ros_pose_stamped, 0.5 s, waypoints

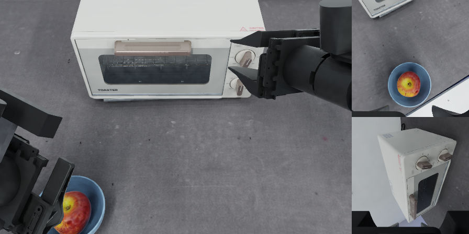R 342 -90 247, 81 33 -48, -52 4 -85, 38. L 154 205 149, 44 -28 -86, -53 -85 1, 73. Camera -26 17 594, 59 -3 -81, -4 -100 0
right_pose: {position: {x: 0.3416, y: -0.0905, z: 0.2469}, orientation: {x: -0.654, y: 0.559, z: -0.233, w: 0.453}}
right_gripper: {position: 0.0382}
left_pose: {position: {x: 0.1538, y: 0.2052, z: 0.1487}, orientation: {x: 0.927, y: -0.261, z: 0.257, w: 0.079}}
left_gripper: {position: 0.0735}

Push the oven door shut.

right_pose: {position: {x: 0.3228, y: -0.1013, z: 0.2383}, orientation: {x: -0.652, y: 0.552, z: -0.257, w: 0.451}}
right_gripper: {position: 0.0380}
left_pose: {position: {x: 0.1538, y: 0.2052, z: 0.1487}, orientation: {x: 0.927, y: -0.261, z: 0.258, w: 0.079}}
left_gripper: {position: 0.0740}
